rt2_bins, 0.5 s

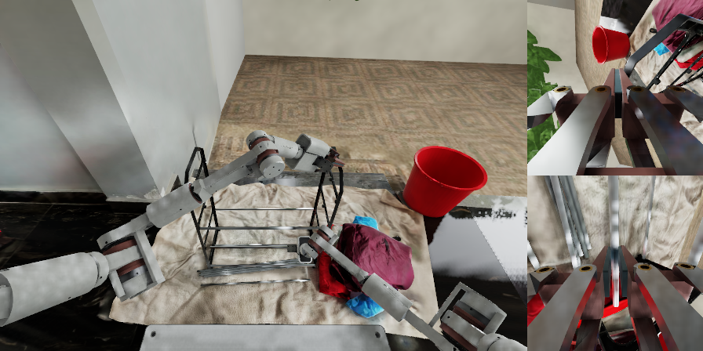R 625 -141 123, 51 -4 -86, 86 0 51, 8. L 654 -215 560, 40 -73 -55, -26 49 -83, 0. Base. Camera 113 1 1051, 71 0 -71, 0 -100 0

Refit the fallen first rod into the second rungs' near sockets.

0 120 142 142 128 121 124 255 128 129 128 128 128 128 255 128 128 128
